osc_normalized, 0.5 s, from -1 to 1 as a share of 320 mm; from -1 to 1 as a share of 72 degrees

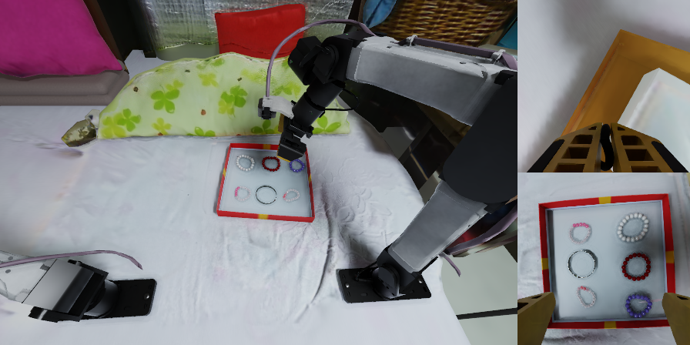R 307 -89 173, 6 42 -91, 99 -16 -1, 93. L 174 856 82, 28 41 -87, 82 -57 -1, 5. Camera -86 4 542, 62 -6 -78, -6 -100 4

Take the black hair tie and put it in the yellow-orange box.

[0.001, 0.001, 0.000, 0.001, -0.002, 0.000, -0.99, 0.001, -0.001, 0.005, 0.000, -0.003, -0.002, 0.57]
